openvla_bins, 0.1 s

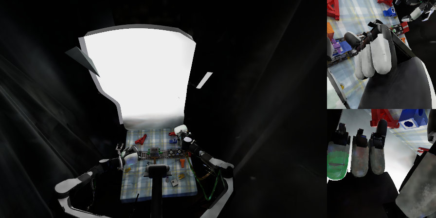R 122 235 1256, -48 58 66, 5 76 -64, 68, tips 51 124 67, 59 32 75, 27 85 -6, 44 78 -15, 57 75 -29. L -224 283 1164, -7 5 100, 100 2 6, 22, tips 38 -96 71, 42 -52 77, 19 -77 4, 34 -75 -9, 48 -74 -22. Camera 1183, -3 -64 -77

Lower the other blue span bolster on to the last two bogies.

130 129 130 128 129 128 175 128 128 128 128 128 128 128 128 128 128 128 128 128 128 128 128 128 128 128 128 128 75 128 128 128 128 128 128 128 128 128 128 128 128 128 128 128
